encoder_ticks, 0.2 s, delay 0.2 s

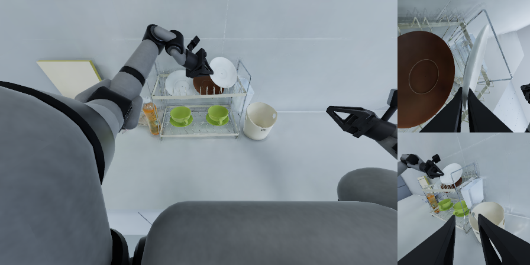R joints 25 35 63 -124 60 44 -70, 433 -368 286, 71 70 6, 69 -67 -28, 30. L joints -54 15 -15 -69 86 72 3, 649 15 318, 34 -77 -55, -39 -64 66, 7. Torso joints 689. Base. Camera 63 61 563, 70 1 -72, 0 -100 0
2331,2445,2763,635,2729,2545,1249,30,1435,2219,1874,1259,3032,2862,2084,7,689,0,0,2048

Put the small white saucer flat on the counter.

2331,2445,2763,635,2729,2545,1249,30,1491,2322,1889,1120,3126,2913,2046,0,689,0,0,2048
